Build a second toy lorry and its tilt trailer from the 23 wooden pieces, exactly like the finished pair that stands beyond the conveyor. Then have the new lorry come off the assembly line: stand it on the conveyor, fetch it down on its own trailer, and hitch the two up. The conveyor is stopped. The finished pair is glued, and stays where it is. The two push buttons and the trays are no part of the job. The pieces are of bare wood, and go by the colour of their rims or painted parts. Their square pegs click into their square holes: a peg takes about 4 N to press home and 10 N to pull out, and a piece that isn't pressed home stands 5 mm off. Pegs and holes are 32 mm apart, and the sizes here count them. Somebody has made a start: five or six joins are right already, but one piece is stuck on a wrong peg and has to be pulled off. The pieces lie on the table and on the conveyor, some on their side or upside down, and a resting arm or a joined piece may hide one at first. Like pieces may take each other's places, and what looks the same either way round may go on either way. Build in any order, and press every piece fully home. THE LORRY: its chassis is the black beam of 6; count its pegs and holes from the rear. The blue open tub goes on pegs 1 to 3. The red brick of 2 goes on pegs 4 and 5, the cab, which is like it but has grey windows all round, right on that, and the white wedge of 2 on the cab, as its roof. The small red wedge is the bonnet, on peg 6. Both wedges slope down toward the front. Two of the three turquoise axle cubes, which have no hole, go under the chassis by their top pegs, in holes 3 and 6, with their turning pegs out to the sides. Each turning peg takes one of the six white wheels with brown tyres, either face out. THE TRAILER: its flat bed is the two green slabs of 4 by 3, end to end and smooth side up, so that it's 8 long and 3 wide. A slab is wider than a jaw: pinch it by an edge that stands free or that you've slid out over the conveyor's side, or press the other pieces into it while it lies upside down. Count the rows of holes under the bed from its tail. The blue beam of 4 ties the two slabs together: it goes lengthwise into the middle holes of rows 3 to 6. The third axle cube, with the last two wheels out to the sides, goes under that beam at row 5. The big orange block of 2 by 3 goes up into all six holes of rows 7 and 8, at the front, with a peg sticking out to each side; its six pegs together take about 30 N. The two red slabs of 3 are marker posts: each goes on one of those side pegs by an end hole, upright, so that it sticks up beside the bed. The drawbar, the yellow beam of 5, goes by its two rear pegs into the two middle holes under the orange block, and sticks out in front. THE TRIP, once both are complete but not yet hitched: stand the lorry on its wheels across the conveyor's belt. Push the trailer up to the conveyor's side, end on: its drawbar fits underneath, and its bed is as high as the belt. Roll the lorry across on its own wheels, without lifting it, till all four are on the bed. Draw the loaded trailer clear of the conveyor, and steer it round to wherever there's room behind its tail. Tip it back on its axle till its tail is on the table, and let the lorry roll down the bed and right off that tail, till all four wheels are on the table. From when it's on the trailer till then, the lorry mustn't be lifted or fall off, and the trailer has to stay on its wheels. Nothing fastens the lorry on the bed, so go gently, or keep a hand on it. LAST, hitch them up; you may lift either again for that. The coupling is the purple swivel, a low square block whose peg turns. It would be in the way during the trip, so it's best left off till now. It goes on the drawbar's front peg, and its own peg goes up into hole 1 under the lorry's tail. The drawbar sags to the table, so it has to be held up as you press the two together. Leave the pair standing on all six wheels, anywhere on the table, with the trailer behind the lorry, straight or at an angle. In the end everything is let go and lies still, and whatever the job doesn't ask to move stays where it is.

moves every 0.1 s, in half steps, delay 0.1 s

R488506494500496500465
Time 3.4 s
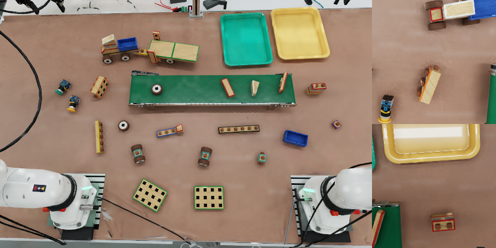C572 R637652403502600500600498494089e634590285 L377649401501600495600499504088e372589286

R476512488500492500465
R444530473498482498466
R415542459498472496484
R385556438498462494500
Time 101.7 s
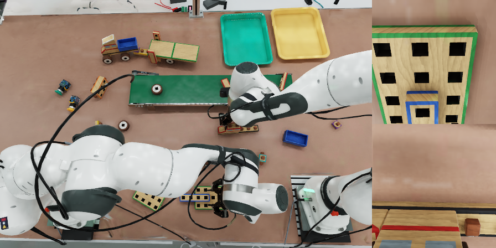C572 R543744325501596474600501507068e608596290 L514741249450586500501500400053e442629265

R500498500500502500514
R496494498
R496492498
R496492496
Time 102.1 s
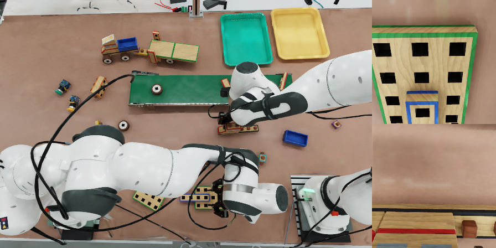C572 R544744325502596474600500507086e608596290 L514741249450586500501500400053e442629265

R496492496
R494488498
R494482500
R494464504
R494444510
R504412514500496500500
R514384514498490500500
R546370507496476498488
R574368497494464496488
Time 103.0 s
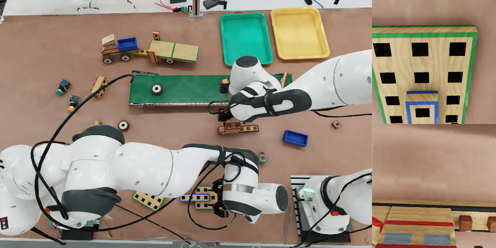C572 R544737327503596473599500511085e610594287 L514741249450586500501500400053e442629265

R612388480492448494490
R640410470490434492500
R661440458488426490500
R671460450488422488500
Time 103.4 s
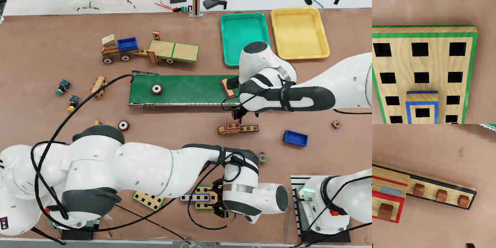C572 R559723327515594471592497538074e616589277 L514741249450586500501500400053e442629265

R673476448486420488500
R673484446486420490500
R669496448486420490500
R669506450488420490500
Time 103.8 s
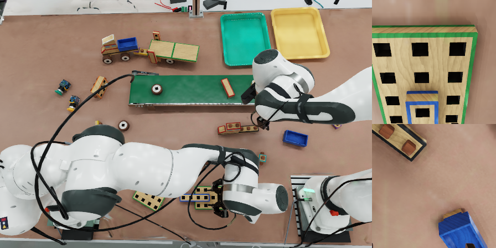C572 R584722322534590474567496574074e621586269 L514741249450586500501500400053e442629265

R651518454490430492500
R629530462492440496500
R592528471496458500500
R564524481498472502500
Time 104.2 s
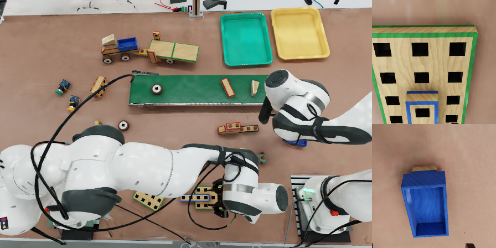C572 R606727316547586482536500593074e625585261 L514741249450586500501500400053e442629265

R536508490500484502500
R520496498502492502500
R510488502
R506486504
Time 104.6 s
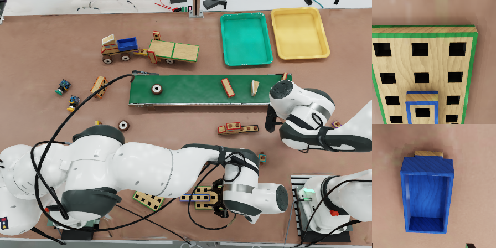C572 R611731314550585485527501596074e625585260 L514741249450586500501500400053e442629265

R506486502
R506486502
R506486502
R506490500
R504494496
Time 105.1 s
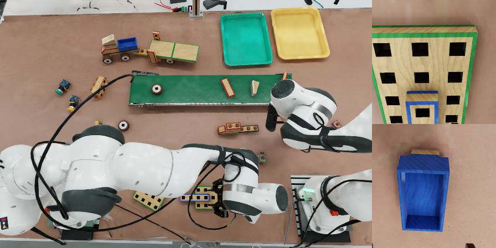C572 R611730315549586486526501597074e626585258 L514741249450586500501500400053e442629265

R500498494
R498502494
R494504496
R494504496
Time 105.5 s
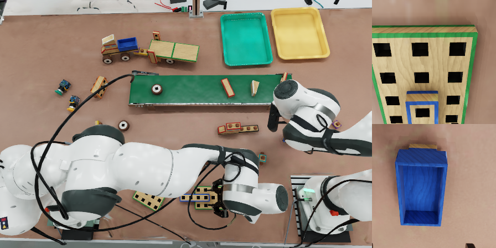C572 R613729315549586488526499597074e627584255 L514741249450586500501500400053e442629265

R494502498
R494502498
R496502498
R496502500
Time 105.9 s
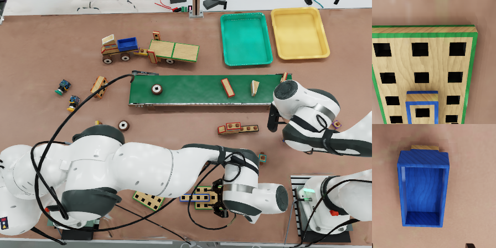C572 R612729315549586487526500597074e627584255 L514741249450586500501500400053e442629265

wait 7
R498508502
R500516500
R500534500500502500500
R502550500500504500500
R506566498
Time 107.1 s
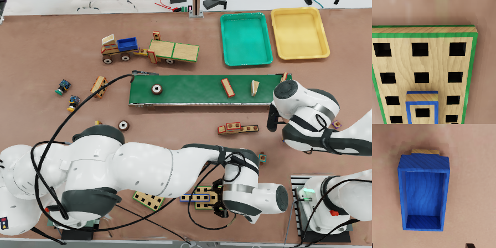C572 R611730315547587487527500596074e626585257 L514741249450586500501500400053e442629265

R512578496500506496500
R518576494500504496500
R522572494
R526562494
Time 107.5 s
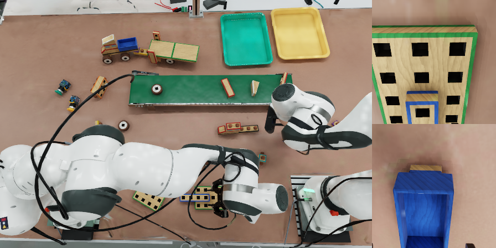C572 R612739314546587485529502596074e623586267 L514741249450586500501500400053e442629265

R528554496
R528546496504500496500
R528542494504500496500
R526534494
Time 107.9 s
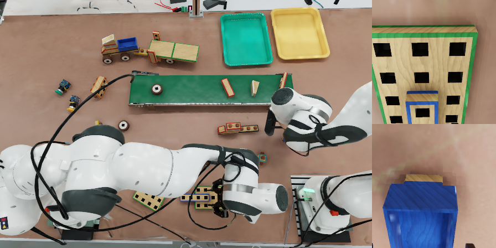C572 R614747314546587484529503596074e622587275 L514741249450586500501500400053e442629265

R524530494
R520522494
R518518494
R516512496
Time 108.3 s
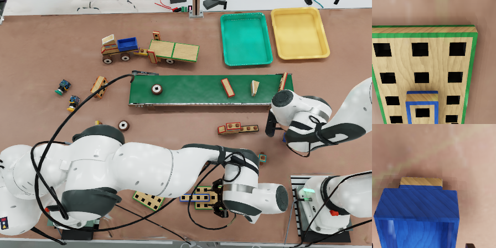C572 R616750313547587483529503596074e621589279 L514741249450586500501500400053e442629265

R514510496
R514508498
R514508498
R512508496
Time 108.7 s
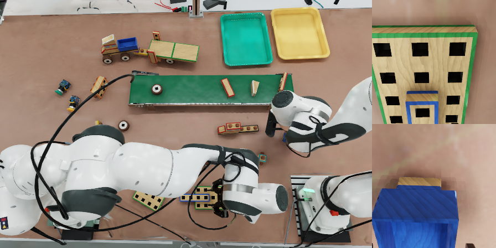C572 R617750313547587484529502596074e621589280 L514741249450586500501500400053e442629265

R506506494
R502504496
hold
hold
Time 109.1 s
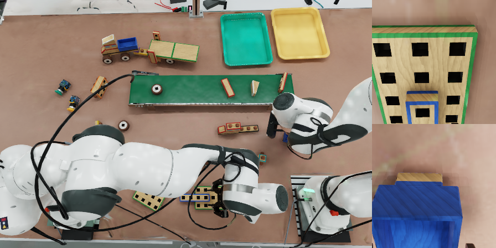C572 R618751313548587485529501596074e621589280 L514741249450586500501500400053e442629265

hold
hold
hold
hold
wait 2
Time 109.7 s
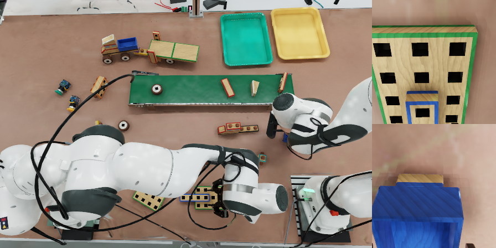C572 R618751313548587485529501596074e621589280 L514741249450586500501500400053e442629265

hold
hold
R500498502500500500460 L494492500500500496500
R500498502500500500460 L486482500500500490500
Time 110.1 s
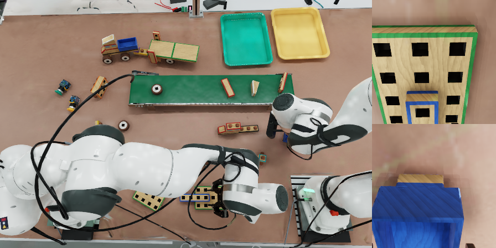C572 R618751312548587485529501596073e621589280 L514741249450586500501500400053e442629265

R500498502500500500460 L468458500500500476500
R500498502500500500460 L448434501501500462500
R500496502500500500460 L414398505501500448500
R500496502500500500460 L382372510501498440500
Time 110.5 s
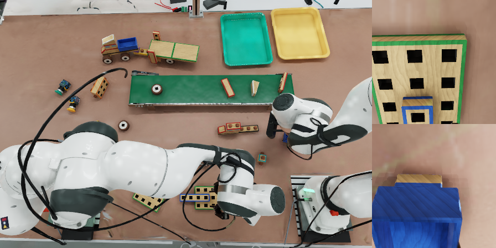C572 R618751313548587485529501596053e621589280 L516739247460592500500499400053e436621265

R500486502500500500460 L364370516503496440500
R500476502 L356384524505496444500
R494454502 L370418526507498456500
R490430502500498500490 L394448527506500468500
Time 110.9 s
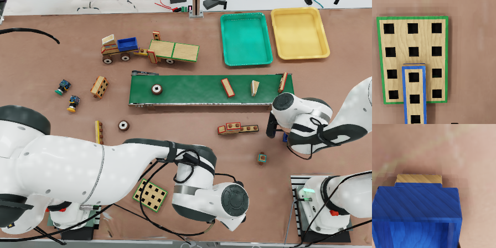C572 R617751313548587485529500596053e621589279 L506720246488599498501498400053e412596263

R462408511500490500490 L426476521504500480500
R434392519502482500490 L454494515500500488500
R396390531502472500490 L472504512498500492500
R368394536502466500490 L480508512
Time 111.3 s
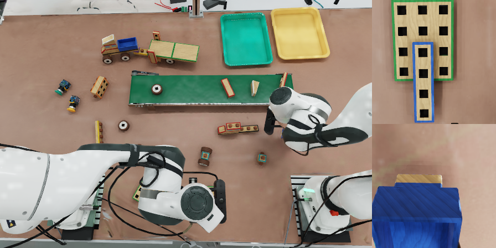C572 R611742316548587487525500597053e622587272 L497714248497600501501501400053e396588257

R349404538498464500490 L482506512
R341412538496464500490 L484504510
R352424536494468500490 L482502510
R362436532490470500490 L484496506
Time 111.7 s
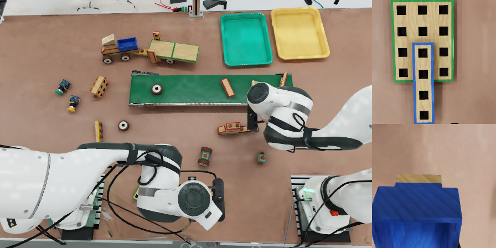C572 R590727324550587501506495600053e620586266 L497716249499600499501499400053e395588257

R394460521488478500490 L488494504
R422478513486484500490 L494492500
R454496503488492498490 L498494498
R478502496488496498490
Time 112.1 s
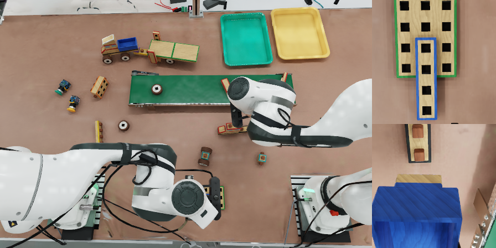C572 R574719329549587506495495600053e618587267 L495715249500600500501500400053e393587256

R488504492490496496490
R494502490492496498490 L502504500
R494500492492496498490 L502504500
R494498492492496498490 L502504500
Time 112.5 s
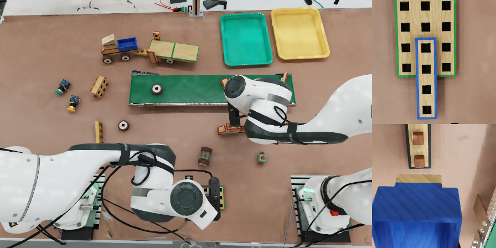C572 R573719329549587505494497600053e616587270 L495715249500600500501500400053e392587256

R494498492494498498490 L504504500
R494500494 L504504500
R494502494 L504504500
R498502496 L504504500
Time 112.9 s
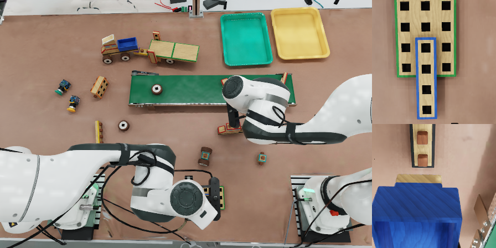C572 R572719328550586505492499600053e616587270 L495715249500600500501500400053e392587256

L504504500
L504504500
L504504500
L504504498
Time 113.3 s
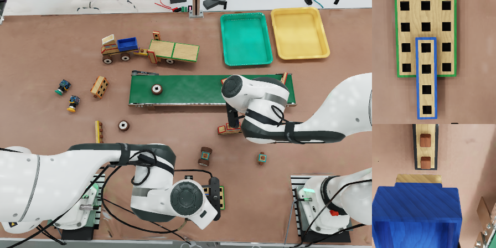C572 R572719328550587503493500600053e616587271 L494715249500600500501500400053e392587256

L504502498
L504500498
L506498498
L506498498
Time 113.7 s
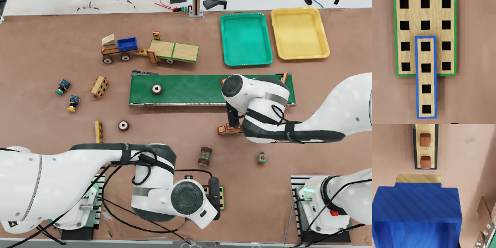C572 R572719328550587503493500600053e616587271 L494716249500600500501500400053e393587256

L504498500
hold
hold
hold
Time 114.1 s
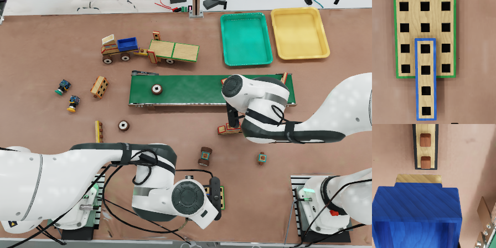C572 R572719328550587503493500600053e615588271 L495715249500600500501500400053e393587256

hold
R498504500
R496508500
R490520498
R482530498
R476546498
R470558500
R470560504
R474556508
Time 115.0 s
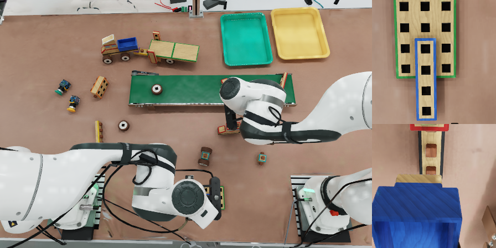C572 R570724326549587501493502600053e614589274 L495715249500600500501500400053e393587256

R480546512
R486536512
R490526512506498500490
R492520512508498500490
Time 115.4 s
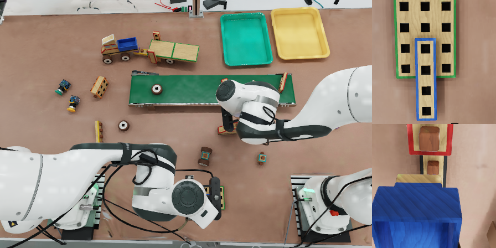C572 R568729326549587500494504600053e611590279 L495715249500600500501500400053e393587256

R494516514508498498490
R496514514508498498490
R496514512508498498490
R496514512508498498490
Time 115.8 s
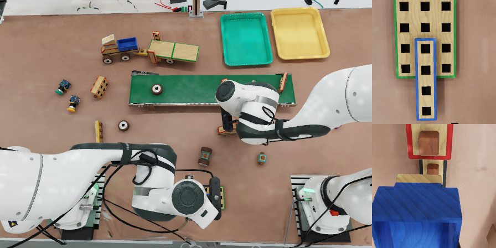C572 R568729326549587500494504600053e611591279 L495715249500600500501500400053e393587256

R496514512508498498490
R494512508
R494510504
R496504502
